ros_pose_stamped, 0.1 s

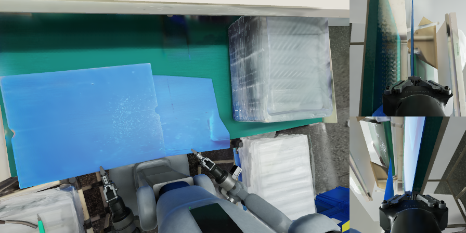R 138 -136 2, 76 64 -10, -7 -6 -100, 5. L 151 246 98, 96 26 -1, 2 0 100, 2. Camera 325 154 824, -3 -26 -96, -11 -96 27
right_pose: {position: {x: 0.1381, y: -0.1362, z: 0.0021}, orientation: {x: -0.672, y: 0.310, z: -0.283, w: 0.610}}
right_gripper: {position: 0.0055}
left_pose: {position: {x: 0.1511, y: 0.2457, z: 0.0979}, orientation: {x: 0.434, y: 0.565, z: 0.559, w: 0.424}}
left_gripper: {position: 0.0024}

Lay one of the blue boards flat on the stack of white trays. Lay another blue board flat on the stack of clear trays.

right_pose: {position: {x: 0.1378, y: -0.1362, z: 0.0017}, orientation: {x: -0.672, y: 0.310, z: -0.283, w: 0.610}}
right_gripper: {position: 0.0000}
left_pose: {position: {x: 0.1553, y: 0.2462, z: 0.1106}, orientation: {x: 0.430, y: 0.563, z: 0.562, w: 0.427}}
left_gripper: {position: 0.0000}
